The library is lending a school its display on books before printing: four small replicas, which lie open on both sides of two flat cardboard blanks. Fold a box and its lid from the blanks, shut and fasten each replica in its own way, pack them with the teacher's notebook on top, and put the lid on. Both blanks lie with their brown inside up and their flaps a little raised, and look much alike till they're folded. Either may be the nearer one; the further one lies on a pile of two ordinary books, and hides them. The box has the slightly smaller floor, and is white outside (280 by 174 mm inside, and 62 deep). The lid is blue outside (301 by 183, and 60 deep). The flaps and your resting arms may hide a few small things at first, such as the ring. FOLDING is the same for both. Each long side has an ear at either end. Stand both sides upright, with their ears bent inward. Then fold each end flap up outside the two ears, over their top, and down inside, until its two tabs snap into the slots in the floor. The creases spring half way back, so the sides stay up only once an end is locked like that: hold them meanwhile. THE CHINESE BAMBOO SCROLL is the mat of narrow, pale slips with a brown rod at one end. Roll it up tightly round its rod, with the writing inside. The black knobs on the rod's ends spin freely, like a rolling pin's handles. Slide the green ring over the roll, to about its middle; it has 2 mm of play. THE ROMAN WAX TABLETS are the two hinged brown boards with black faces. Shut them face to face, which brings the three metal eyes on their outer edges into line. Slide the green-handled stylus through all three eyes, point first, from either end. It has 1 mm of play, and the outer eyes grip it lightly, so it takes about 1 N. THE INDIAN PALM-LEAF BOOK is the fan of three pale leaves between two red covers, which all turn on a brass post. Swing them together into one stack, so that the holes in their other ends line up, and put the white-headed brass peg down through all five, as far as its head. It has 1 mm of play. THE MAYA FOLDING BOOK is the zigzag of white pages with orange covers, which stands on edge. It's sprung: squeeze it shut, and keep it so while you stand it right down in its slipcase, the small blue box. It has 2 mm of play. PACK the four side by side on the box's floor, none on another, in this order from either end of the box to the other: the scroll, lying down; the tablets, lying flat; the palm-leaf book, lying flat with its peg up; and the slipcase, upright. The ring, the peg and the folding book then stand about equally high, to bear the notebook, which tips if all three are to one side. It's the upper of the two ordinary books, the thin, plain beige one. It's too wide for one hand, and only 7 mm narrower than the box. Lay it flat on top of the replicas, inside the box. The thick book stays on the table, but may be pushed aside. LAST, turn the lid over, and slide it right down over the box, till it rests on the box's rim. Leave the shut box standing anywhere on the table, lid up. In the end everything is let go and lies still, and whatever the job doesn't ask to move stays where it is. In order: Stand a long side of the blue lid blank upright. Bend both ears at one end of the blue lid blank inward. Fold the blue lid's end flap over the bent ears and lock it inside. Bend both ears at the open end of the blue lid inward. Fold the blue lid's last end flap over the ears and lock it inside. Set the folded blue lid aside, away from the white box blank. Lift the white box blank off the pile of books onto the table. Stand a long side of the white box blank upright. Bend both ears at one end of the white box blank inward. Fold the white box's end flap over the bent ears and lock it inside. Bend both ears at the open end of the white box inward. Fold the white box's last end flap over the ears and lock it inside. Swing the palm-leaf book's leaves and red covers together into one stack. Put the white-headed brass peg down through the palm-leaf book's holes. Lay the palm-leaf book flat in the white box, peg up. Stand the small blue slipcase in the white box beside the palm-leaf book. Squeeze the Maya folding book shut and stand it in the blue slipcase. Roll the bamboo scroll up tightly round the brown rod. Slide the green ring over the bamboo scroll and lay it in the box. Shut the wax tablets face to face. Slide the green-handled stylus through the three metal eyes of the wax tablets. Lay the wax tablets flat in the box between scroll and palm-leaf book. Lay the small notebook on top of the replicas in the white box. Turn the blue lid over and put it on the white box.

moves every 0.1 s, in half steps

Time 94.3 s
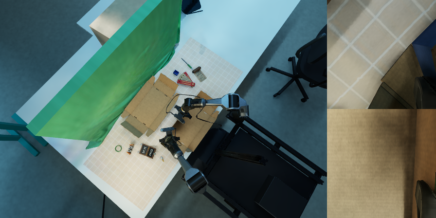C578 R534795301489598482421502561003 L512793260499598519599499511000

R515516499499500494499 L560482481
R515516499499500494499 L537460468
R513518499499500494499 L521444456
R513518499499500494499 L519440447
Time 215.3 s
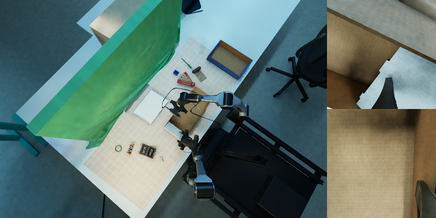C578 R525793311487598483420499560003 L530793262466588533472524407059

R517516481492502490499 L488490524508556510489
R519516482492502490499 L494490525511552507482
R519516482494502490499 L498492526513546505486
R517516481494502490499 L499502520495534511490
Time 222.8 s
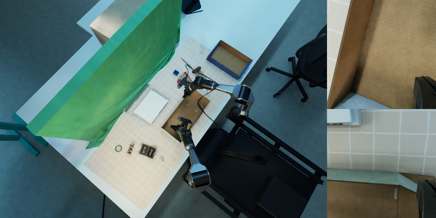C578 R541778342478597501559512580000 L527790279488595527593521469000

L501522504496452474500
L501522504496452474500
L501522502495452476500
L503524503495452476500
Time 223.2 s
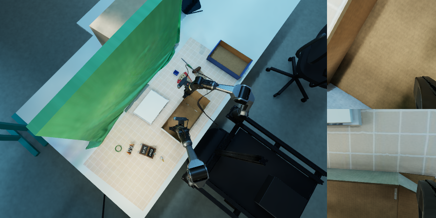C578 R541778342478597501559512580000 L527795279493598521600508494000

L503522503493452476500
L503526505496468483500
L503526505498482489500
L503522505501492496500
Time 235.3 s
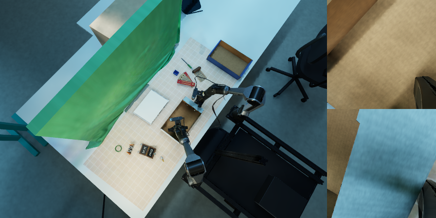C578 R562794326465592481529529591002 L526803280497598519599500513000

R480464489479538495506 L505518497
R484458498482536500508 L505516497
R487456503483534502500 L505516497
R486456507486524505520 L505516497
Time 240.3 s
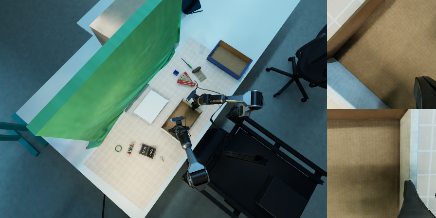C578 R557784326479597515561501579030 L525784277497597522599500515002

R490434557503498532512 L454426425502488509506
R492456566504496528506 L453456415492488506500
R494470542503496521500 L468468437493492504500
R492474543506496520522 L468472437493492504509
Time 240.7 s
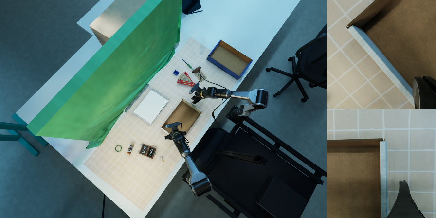C578 R557779336469593517561506579044 L519779266494598520597501523004

R490478551507496520522 L463476430493490504509
R488480567509496521512 L456476417489486504505
R488480549506496518500 L466478436491490502500
R488484549508496516523 L466478436491488502510
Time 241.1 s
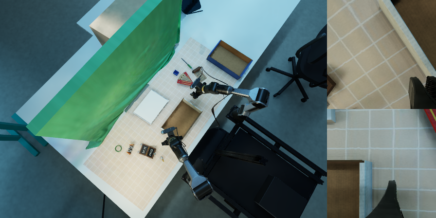C578 R557778347462590521560507580066 L513779257493599514595502531013

R489490555511496515523 L464478428491486502510
R490494568513498515512 L458478416489482502506
R490496549509498513500 L468478435491488502500
R490506549510496509518 L470486435488488499510
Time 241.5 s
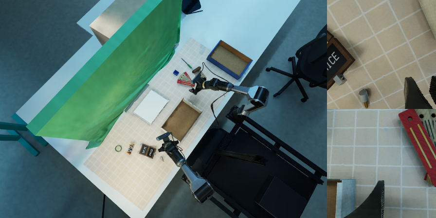C578 R556779357457586526559505581086 L506779247492599509591503541023

R489516555511494507518 L467492430484484496509
R490522566513494507510 L463496421481482493505
R489532565511496505500 L465510422478482491507
R487536561508498502500 L471518431477486486506
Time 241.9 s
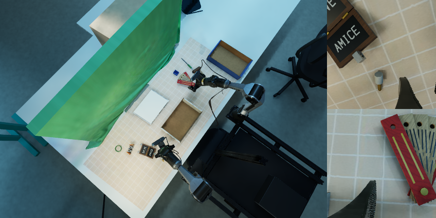C578 R557786367457585529557501582099 L501782236497600499586503550034

R487536553 L474518444479488487500
R484518539505500503500 L481508460484492490500
R482498524505500505500 L483506469488494491500
R481484512504500507500 L484506473489494493500
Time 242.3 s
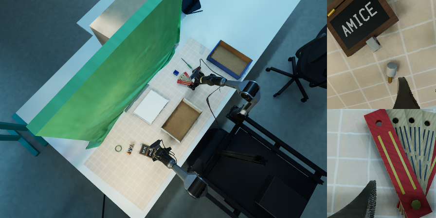C578 R557792372459586530557499582099 L498787230505599490583501556035

R484478506504498507500 L485506476491496494500
R486478507504498507500 L487502478493496494500
R486480505502500507500 L488496483493498496500
R485480505502500507500 L487494485495498497500
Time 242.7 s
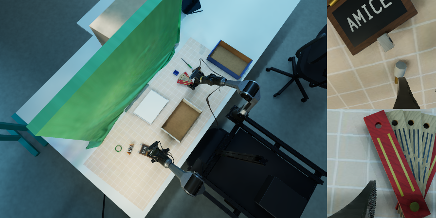C578 R557792372458586530557499582099 L497791227510599487581500558035

R487482503502500507500 L489492487495498497500
R489486502 L489492485495498497500
R494490499 L489494487495500497500
R496492499 L492490490
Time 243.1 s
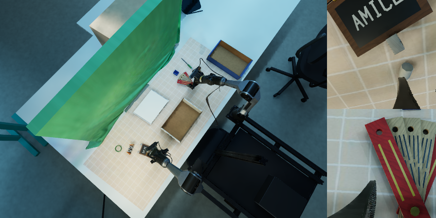C578 R555791373457585531557500582099 L496793226513598485580498560035

R499494498 L494484492
R499494498 L493480494
R499496498 L493480494
L495478495
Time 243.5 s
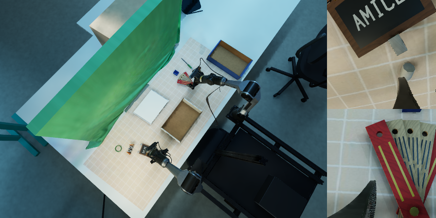C578 R555790373456584531557500582099 L496794225514598485580498560035

L495478495
L495482497
L497486497
L498490500
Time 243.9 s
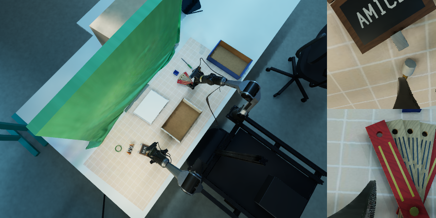C578 R555790373456584531557500582099 L496792225514598484580499560035

L498494500
hold
hold
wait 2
R491524504500502500500 L503520497500502500500
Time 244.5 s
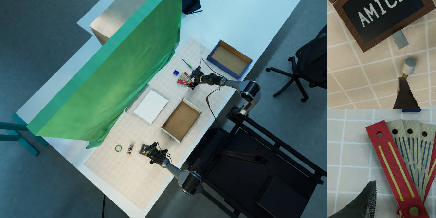C578 R555790373456584531557500582099 L495791225513598484580499559035

R481546510500504498500 L506540491499506498500
R472564514500506498500 L507556487499510498500
R470574515499506498500 L510568486499512498500
R476558515 L509560488499508498500
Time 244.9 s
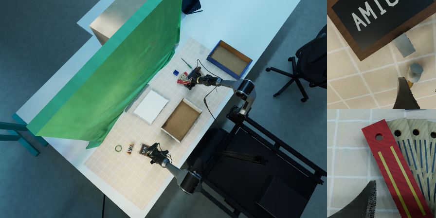C578 R551798375457584532560500580099 L496797223512598483583499556035

R481540512 L509548490
R490524508 L506532493
R493514502 L505522495
R498512501500498498487 L507518496499500498465
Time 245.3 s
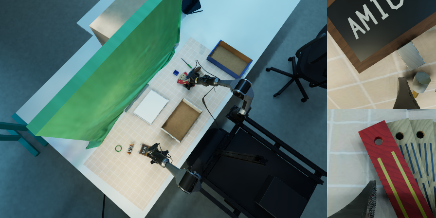C578 R550801376457584533560500580097 L496801223512598483584499555028

R498512500500498498487 L507516496497500497465
R498512500500498498492 L507516496497500497479
R500512500 L507514496497500497487
R500510500 L505514495499500498487
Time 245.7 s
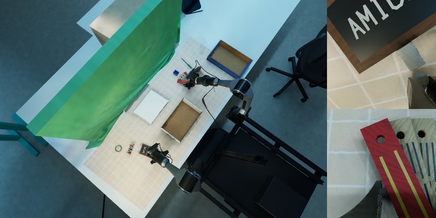C578 R549802376457584533560500580087 L496801223511598483584499555014

R500506500 L508512494497500495487
R500502500500500500486 L508512494
R500500500500500500486 L507512496
R500500500500500500492 L507512496
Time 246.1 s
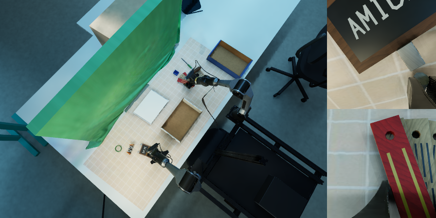C578 R549802376457584533560500580074 L496801223511598483584499555014

L507512496
L507512496
L507512496
R502502499500500500485 L507482496
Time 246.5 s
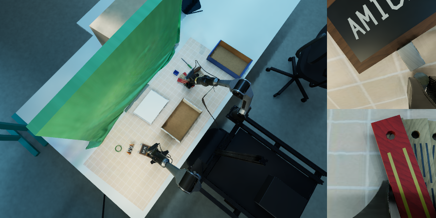C578 R549802376457584533560500580070 L496801223512598483584499555014

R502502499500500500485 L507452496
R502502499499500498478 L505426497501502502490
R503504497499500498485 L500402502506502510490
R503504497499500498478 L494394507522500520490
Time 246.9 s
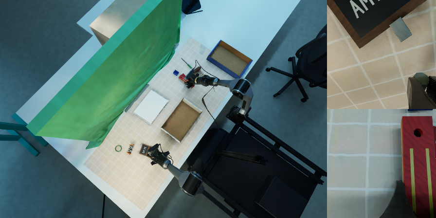C578 R549802377456584533560499580043 L497792221511598483584500554010

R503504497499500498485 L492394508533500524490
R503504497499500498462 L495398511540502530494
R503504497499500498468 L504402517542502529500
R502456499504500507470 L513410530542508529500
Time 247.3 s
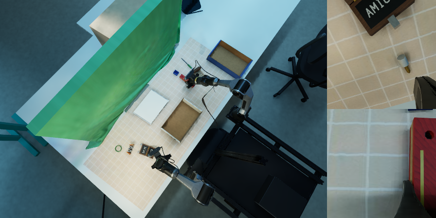C578 R549802376457584533560499580031 L497778222497600501585502553000

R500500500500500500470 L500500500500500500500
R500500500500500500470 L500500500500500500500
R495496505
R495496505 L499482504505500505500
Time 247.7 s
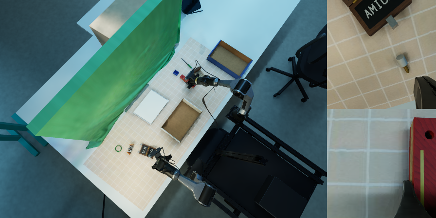C578 R550801376458584533560499580031 L497778221497600501585502553000

R495496505 L501482506505500505500
R495496505 L500484508505498503500
R495496505 L501484506505498503500
R495496505 L499498504500484498514
R495496505 L498514501496470493510
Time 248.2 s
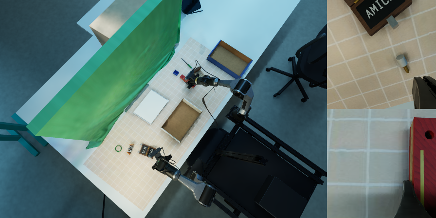C578 R550801376457584533560499580031 L497778221497600501583502556007

R495496505 L496530499491458486515
R495496503 L494538499488456483508
R495496503 L494540499488454483515
R497496503 L495540495486454482511
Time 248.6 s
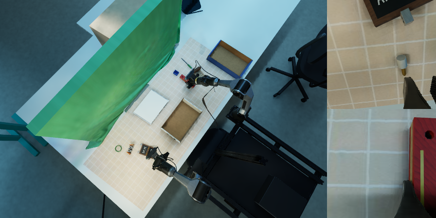C578 R549802376457584533560499580031 L497785221506600495568499574025

R498496501 L496540493486454482515
R498496501 L495538495486454482510
R498496501 L499542494491468487505
R498496501 L503548495496482493500
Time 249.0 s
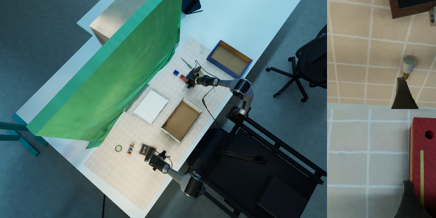C578 R549802376457584533560499580031 L497792220516598490552500586037

R500496502 L505552497499492498500
L507556498
L504540499
L504530501
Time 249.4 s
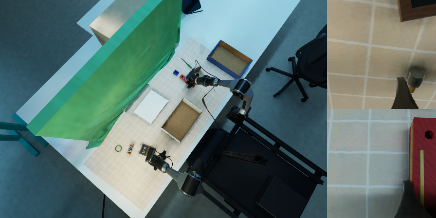C578 R549802376457584533560499580031 L498799219516598490550500586037

L504524501
L504518501
L504510501
L501506502500498498463
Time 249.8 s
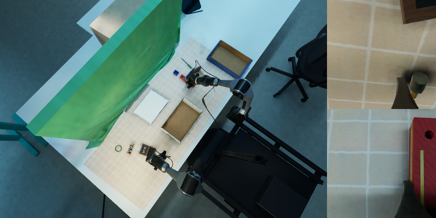C578 R549802376457584533560499580031 L498801219516598490550500586030

L501504502500498498463
L502504500500498498477
L501504502500498498486
L501504502500498498486
L502504500500498500486
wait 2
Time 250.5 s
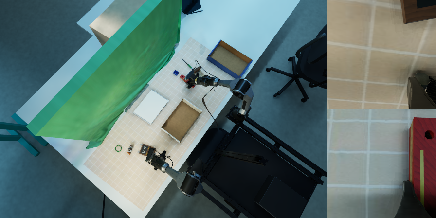C578 R549802376457584533560499580031 L498801219516598490550500587014

L504502501
L504502501
L502490499
L502478499
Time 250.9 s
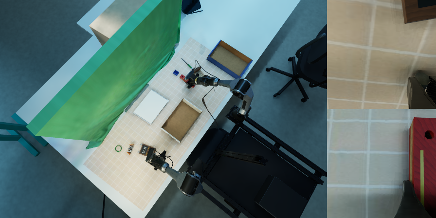C578 R549802376457584533560499580031 L498801219516598490549500587014

L502466500
L500456500
L495458503
L491466504
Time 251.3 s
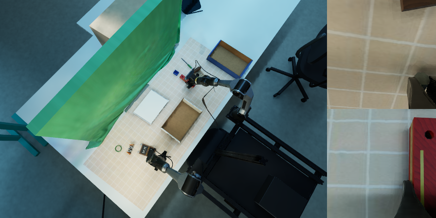C578 R549802376457584533560499580031 L499798218519598489549500587014

L491476504
L489478502
L489480502
L489480504
